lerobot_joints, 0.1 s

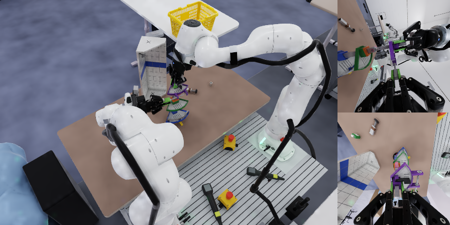R joints 31 -1 13 -103 4 114 144, 423 22 296, 9 16 -98, -99 15 -6, 25. L joints -7 -4 2 -139 -80 81 51, 368 106 271, -31 -95 0, -6 2 100, 14. Camera -274 578 1171, 50 -38 -78, -60 -80 0
{"right_j1.pos": 31.0, "right_j2.pos": -1.0, "right_j3.pos": 13.4, "right_j4.pos": -103.2, "right_j5.pos": 3.8, "right_j6.pos": 113.6, "right_j7.pos": 144.3, "right_grip.pos": 28, "left_j1.pos": -6.8, "left_j2.pos": -4.4, "left_j3.pos": 2.1, "left_j4.pos": -138.6, "left_j5.pos": -80.4, "left_j6.pos": 80.9, "left_j7.pos": 51.0, "left_grip.pos": 16}

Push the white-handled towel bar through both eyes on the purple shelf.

{"right_j1.pos": 31.0, "right_j2.pos": -1.0, "right_j3.pos": 13.4, "right_j4.pos": -103.2, "right_j5.pos": 3.8, "right_j6.pos": 113.6, "right_j7.pos": 144.3, "right_grip.pos": 0, "left_j1.pos": -7.3, "left_j2.pos": -4.4, "left_j3.pos": 1.6, "left_j4.pos": -138.7, "left_j5.pos": -81.2, "left_j6.pos": 81.7, "left_j7.pos": 51.0, "left_grip.pos": 0}
